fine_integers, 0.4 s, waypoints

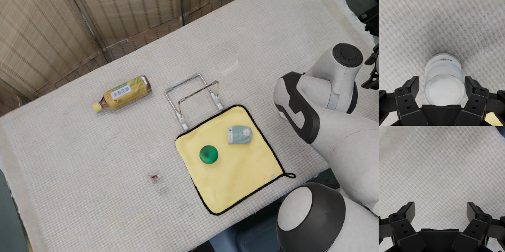R 343 -474 156, 0 0 -100, -75 67 0, 72. L 370 -271 73, 0 0 -100, -84 54 0, 63. Camera 233 195 1018, 23 -12 -97, -44 -90 0
34321,-47376,15577,12851,-28653,-42,7222,36953,-27101,7350,15132,-27510,-31,6318

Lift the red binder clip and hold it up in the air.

34317,-47369,15591,12852,-28656,-43,7217,36813,-26924,7766,15127,-27498,-132,6329
